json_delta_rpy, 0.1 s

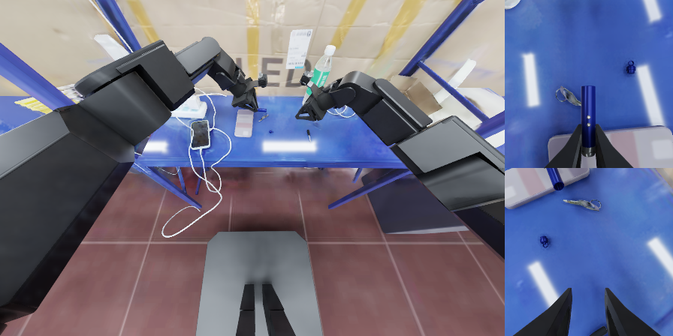R 649 -152 85, 36 49 -79, 84 -54 4, 29. L 696 14 73, 4 -57 -82, -96 19 -18, 11. Base. Camera 218 29 446, 49 0 -87, -1 -100 0

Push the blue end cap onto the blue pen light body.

{"right": {"position": {"x": -1.5, "y": 3.1, "z": -1.5}, "rotation": {"roll": -0.1, "pitch": 0.0, "yaw": 1.3}, "grip": 0.30}, "left": {"position": {"x": 1.2, "y": 0.0, "z": 1.1}, "rotation": {"roll": -0.4, "pitch": -0.6, "yaw": -0.3}, "grip": 0.00}, "base": {"forward": 0.0, "left": 0.0, "turn_left": 0.1}}
